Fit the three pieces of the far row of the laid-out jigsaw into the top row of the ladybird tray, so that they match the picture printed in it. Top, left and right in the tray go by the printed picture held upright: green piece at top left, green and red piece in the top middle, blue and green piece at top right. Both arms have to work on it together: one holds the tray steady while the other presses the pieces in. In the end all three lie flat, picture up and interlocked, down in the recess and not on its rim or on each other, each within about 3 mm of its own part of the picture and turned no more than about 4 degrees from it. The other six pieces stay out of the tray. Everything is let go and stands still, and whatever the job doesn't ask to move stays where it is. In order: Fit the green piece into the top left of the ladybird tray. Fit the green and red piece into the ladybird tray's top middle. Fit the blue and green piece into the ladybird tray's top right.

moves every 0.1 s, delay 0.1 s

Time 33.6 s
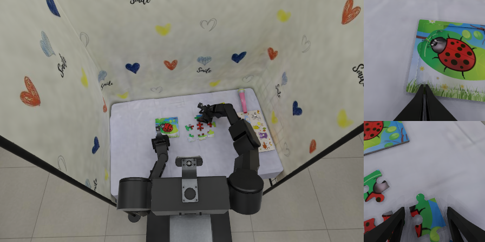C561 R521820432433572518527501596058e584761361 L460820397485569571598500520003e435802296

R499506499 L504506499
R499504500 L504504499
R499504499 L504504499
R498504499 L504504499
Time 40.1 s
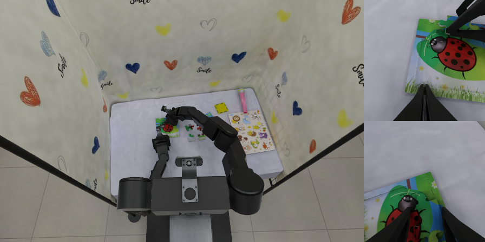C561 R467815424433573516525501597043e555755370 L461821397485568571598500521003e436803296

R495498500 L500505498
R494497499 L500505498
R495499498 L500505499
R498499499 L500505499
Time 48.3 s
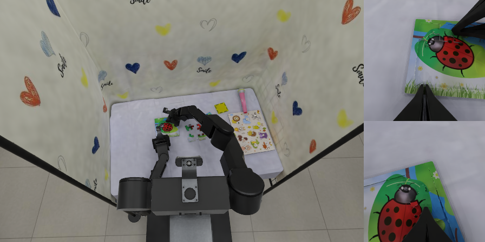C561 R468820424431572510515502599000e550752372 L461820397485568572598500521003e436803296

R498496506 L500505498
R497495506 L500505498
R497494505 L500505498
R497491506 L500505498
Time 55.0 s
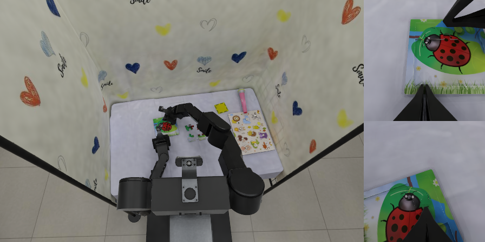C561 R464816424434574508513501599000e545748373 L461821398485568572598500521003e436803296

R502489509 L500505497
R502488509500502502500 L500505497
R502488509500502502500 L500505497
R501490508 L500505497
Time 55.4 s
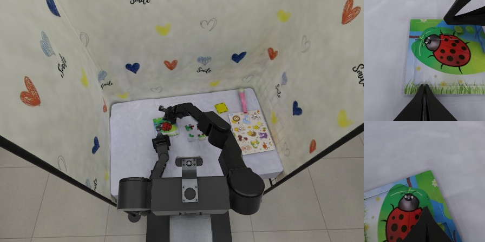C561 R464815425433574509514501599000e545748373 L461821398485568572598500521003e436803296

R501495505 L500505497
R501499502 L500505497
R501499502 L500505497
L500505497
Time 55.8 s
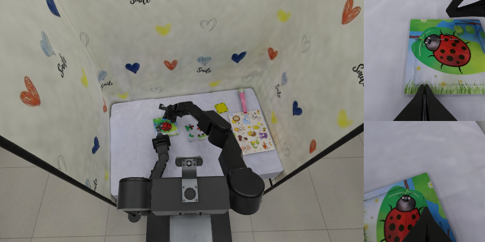C561 R464813426433573509515501599000e546747374 L461821398485568572598500521003e436803296

L500505497
L500505497
L500505497
L500505497
L500505497
R513503496 L500505497
R524506494 L500505497
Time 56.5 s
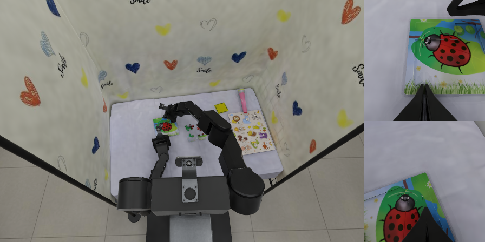C561 R465813427433573510515501599000e547747374 L461821398485568572598500521003e436803296

R528509492 L500505497
R517513487 L500505497
R503516484 L500505497
R498516486499498502500 L500505497
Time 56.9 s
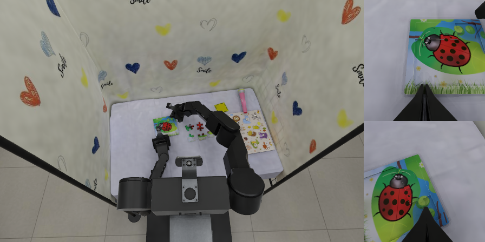C561 R475813428433574512517499599000e556748373 L461821398485568572598500521003e436803296

R503519489 L500505497
R506522489 L500505497
R508522490 L500505497
R508521491499499497500 L500505497
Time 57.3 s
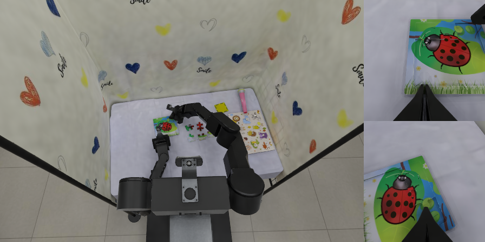C561 R474815427431571511516500599000e557750373 L461821398485568572598500521003e436803296

R509522491499499497500 L500505497
R509523491499499497500 L500505497
R509522491499499497500 L500505497
R507520491499499497500 L500505497
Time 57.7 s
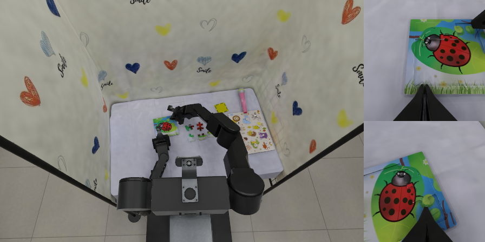C561 R476817426430571512516500599000e557750373 L461821398485568572598500521003e436803296

R506517491498499497500 L500505497
R505516492498499497500 L500505497
R504515492 L500505497
R502513492 L500505497
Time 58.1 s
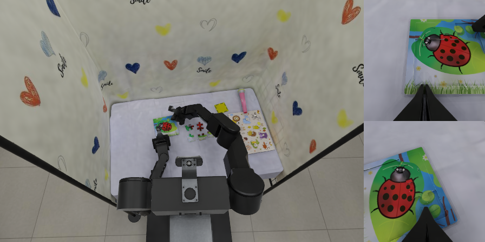C561 R477818426431571511516500599000e557751372 L461821398485568572598500521003e436803296

R501512491 L500505497
R501510492 L500505497
R500506495 L500505497
R500503497 L500505497
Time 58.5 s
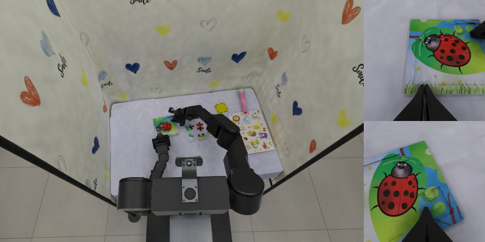C561 R477821425432572510516501599000e557752372 L461821398485568572598500521003e436803296

R500503498 L500505497
R501503495 L498505496
R502503492 L496505496
R503503487 L493505495
R505503485 L491505494
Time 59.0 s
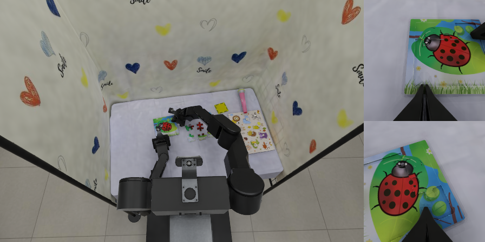C561 R478821424433573511516499599000e559752372 L461821398485568571598499521003e436803296

R503503488 L491505494
R502503489 L490505493
R501502488 L489505493
R502503487 L487505492
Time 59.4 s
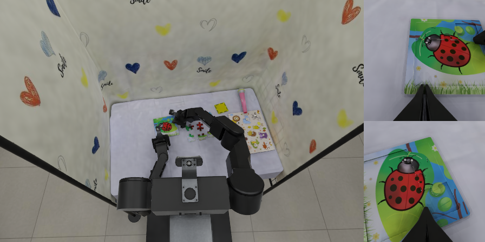C561 R479821422433574512515498599000e563754370 L461821397487569571598498520003e436803296

R502503487 L486505493
R501503487 L485505493
R501503486 L484505493498500502500
R500503489 L484505493498499503500
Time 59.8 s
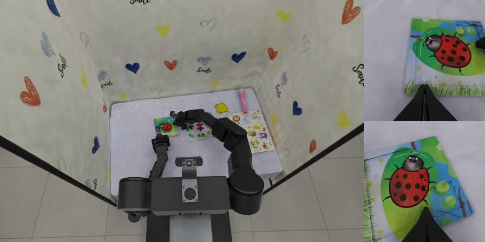C561 R480821419433573512515498599000e566756369 L461821397488569571598497519003e435802295

R499503492 L484505494499499503500
R499503494 L486505494499499503500
R499503494 L486505494499499503500
R499503494 L486505494499499503500
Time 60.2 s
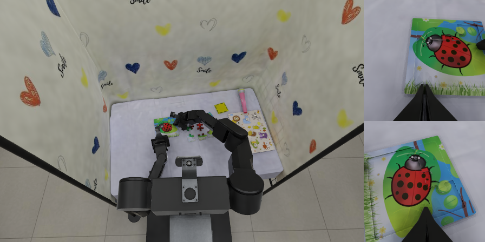C561 R480821418433573512515498599000e567756368 L460821397488569571598497519003e435802295

R499503494 L486505494499499503500
R499503495 L486505494499499503500
R499503495 L486505494499499503500
R500505494 L486504495499499503500
R500508494 L486503494499499503500
R502508491 L486503495499499503500
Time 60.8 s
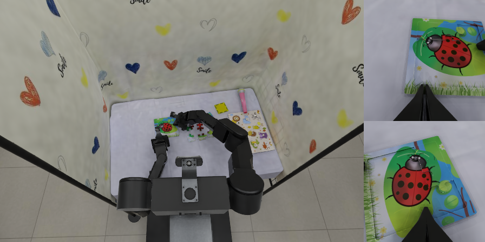C561 R480821418433573511516499599000e568756368 L460821397488569571598497519003e435802295

R503507489 L486503495499499503500
R505507486 L486503495499499503500
R506507486 L486503495499499503500
R506507487 L486503495499499503500
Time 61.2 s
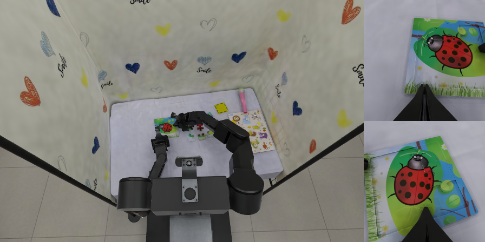C561 R481821416432572512516499599000e570757367 L460821396488569571598497519003e434802295

R507507488 L487503495499499503500
R507507488 L486503496500499503500
R507507488 L487503496500499503500
R506507490 L487503496499499503500
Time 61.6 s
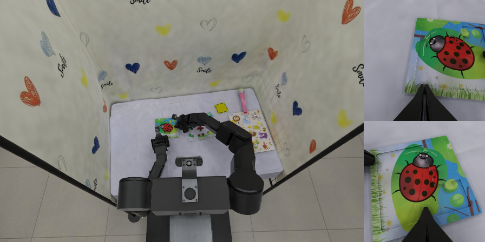C561 R483821413432572512515499599000e573758366 L460821396488569571598497519003e434802295

R504507493 L487503496499499503500
R503507495 L487503496499499503500
R503507495 L487503496499499503500
R503507495 L487503497500499503500
R503507495 L487503497500499503500
R503507495 L487503497499499503500
R503507495 L487503496499499503500
R503507495 L487503497499499503500
R505508492 L487503497499499503500
R507509489 L487503497500499503500
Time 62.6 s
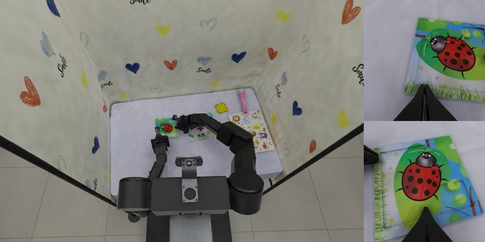C561 R483821412432572511515499599000e574759365 L460821396488569571598497519003e434802295

R509509486 L487503497499499503500
R509509485 L487504496499499503500
R509509485 L487503497500499503500
R509508486 L487503497500499503500
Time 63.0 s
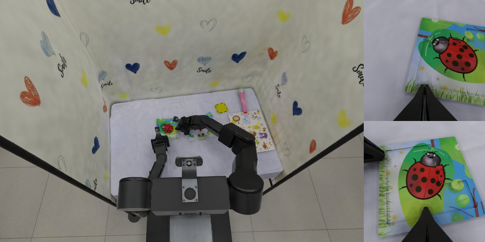C561 R484821410431572512515498599000e577760364 L460821396488570571598497519003e434802295

R507504488 L487504497499499503500
R506500490 L487503497499499503500
R506494493 L487503497499499503500
R506489497 L487503497499499503500
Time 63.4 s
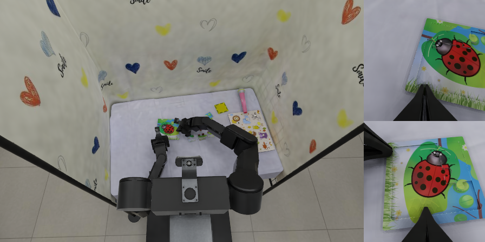C561 R486820406432573510515500599000e580761362 L460821396488569571598497519003e434802294

R507477503 L487503497499499503500
R506465508 L487503497500499503500
R502467511503501503500 L487503497500499503500
R499475513504501503500 L487503497499499503500
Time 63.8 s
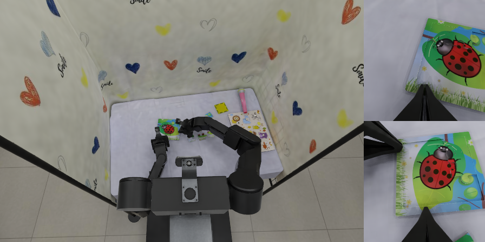C561 R489817403434575507515503599000e584760361 L460821396488569571598497519003e434802294

R498482512503501502500 L487503497499499503500
R499484512503501502500 L488503497499499503500
R499484512503501502500 L488503497
R499487510 L488503498
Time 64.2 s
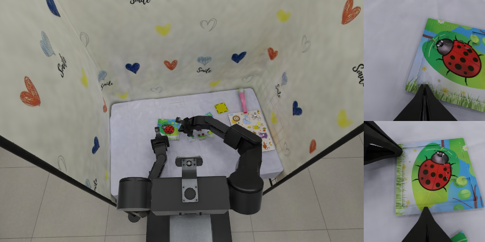C561 R489815404433574509515502599000e584759361 L460821396488570571598497519003e434802294

R500493506 L488503498
R500498502 L489503498
L488503498
L489503498
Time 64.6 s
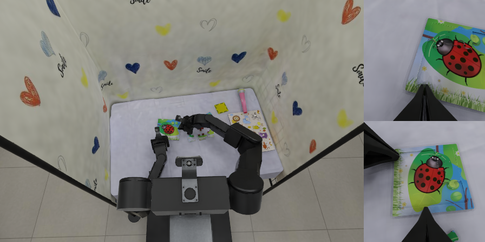C561 R489812406433573510515500599000e585758362 L460821396488570571598498519003e434802294

L489503498
L488503498
R501498503e500500500 L489503498
R502495507501501499500e499502499 L489503498
R504491514502502499500e499505498 L489503498
R506488520503504499500e497509496 L489503498
R511490526504506498500e495513493 L489503498
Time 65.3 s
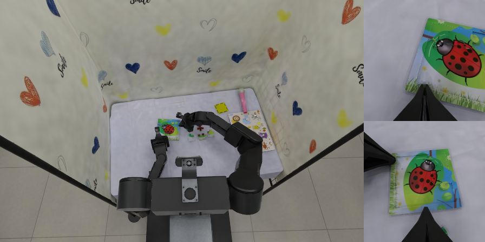C561 R491807411433573513517498598000e585759362 L460821396488570571598498519003e434802294

R513491525503507498500e493518491 L489503498
R515495523501508498500e490523489 L489503498
R520497523500510498500e489524488 L489503498
R528500524498512497500e489524487 L489503498
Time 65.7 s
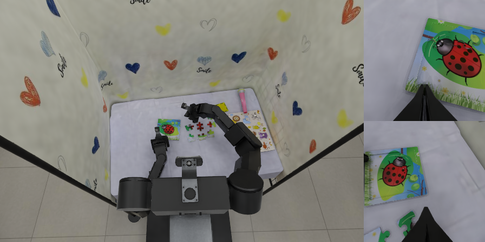C561 R501800424439575526528490596000e585763359 L460821396488570571598498519003e434802294

R535506520497512496500e488525485 L489503498
R538512516495513497500e487526484 L489503498
R540519509493513498500e487526483 L489503498
R541525503491513497500e487525483 L489503498
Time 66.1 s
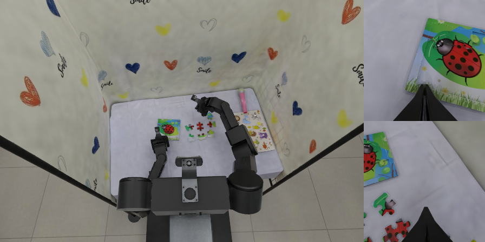C561 R516797434448578534541488590000e583770354 L460821396488570571598498519003e434802294

R539529497490512497500e487523483 L489503498
R532531492490511498500e486522484 L488503498
R527532488490509499500e486520485 L488503498
R519531485490506500500e487517487 L489503498
